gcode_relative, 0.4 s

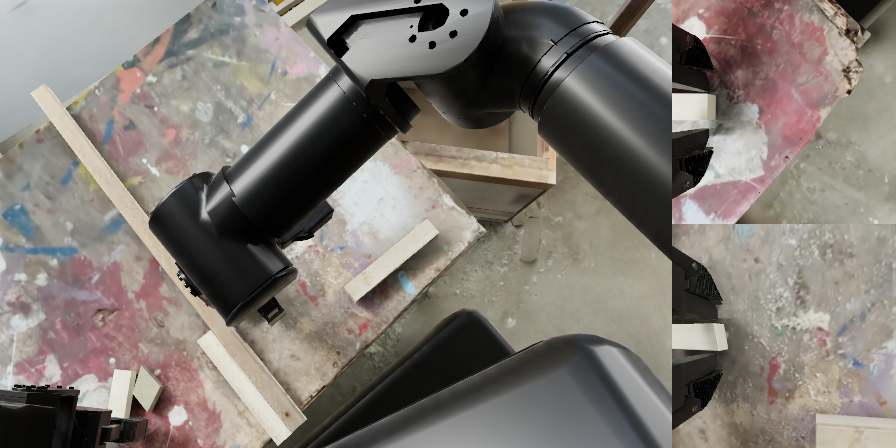R 334 10 20, -1 0 -100, -100 -1 1, 32. L 320 265 18, -1 -1 -100, 71 70 -1, 35. Camera 171 3 877, 19 -16 -97, -64 -77 0

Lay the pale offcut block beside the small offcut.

T1 G91 G1 X0.0 Y0.0 Z0.0 A0.0 B0.0 C0.0 S32.6
T2 G91 G1 X-2.0 Y0.0 Z-1.0 A0.0 B0.2 C0.0 S33.3
